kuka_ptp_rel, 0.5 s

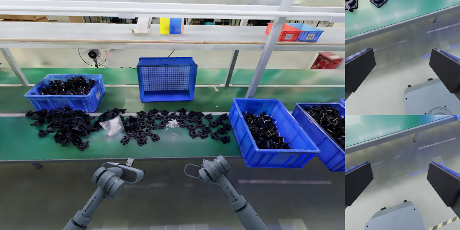R joints 125 -89 -124 -88 -10 91 49, 508 -170 117, 53 -18 -83, -30 -95 1, 87. L joints -91 -100 127 -110 20 78 -15, 509 172 118, 54 -16 -82, -29 -96 0, 87. Base. Camera 72 1 865, 76 -1 -65, 0 -100 2

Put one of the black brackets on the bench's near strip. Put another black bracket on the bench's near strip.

SET_base({forward 25.1, left 1.5, turn_left 0.00})
